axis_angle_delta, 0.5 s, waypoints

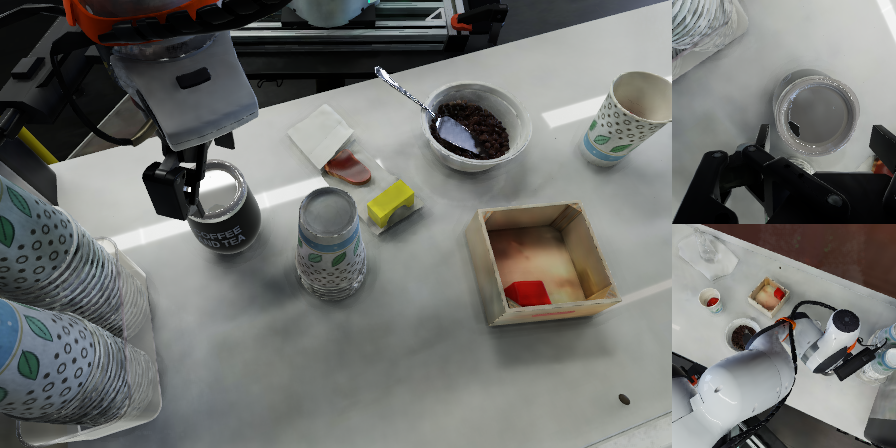R 487 -122 140, -2 -11 -99, -97 24 -1, 83. Camera 745 21 532, -46 -1 -89, 0 100 -2

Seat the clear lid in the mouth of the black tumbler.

position: -7.6 11.6 6.1; rotation: -0.81 0.31 -0.50 1.1; gripper: 8.4
